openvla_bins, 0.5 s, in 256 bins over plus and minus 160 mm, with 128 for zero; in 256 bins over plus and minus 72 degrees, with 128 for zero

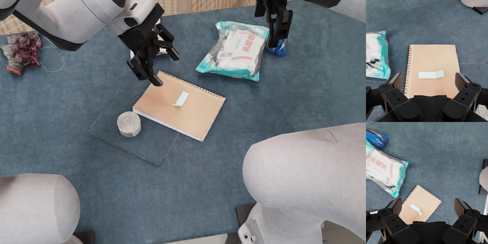R 169 -192 762, 0 54 84, 16 83 -53, 85. L -39 -131 942, 58 63 52, -45 78 -45, 85. Camera 852, 0 -52 -85

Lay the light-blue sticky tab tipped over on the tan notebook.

128 128 128 128 128 128 255 129 129 129 128 128 128 255
